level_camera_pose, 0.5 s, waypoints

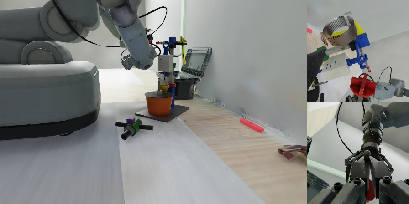R -87 13 1077, -13 -7 99, -48 -87 -13, 8. L 13 -57 1189, 66 -2 -75, -26 -94 -21, 98. Camera 331, 0 27 96, 100 0 0
R478503519487493599452413487008 L503486547566498425474406479098

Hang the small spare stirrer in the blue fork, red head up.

R481499524483487598439423479000 L477491543570503429459420456039
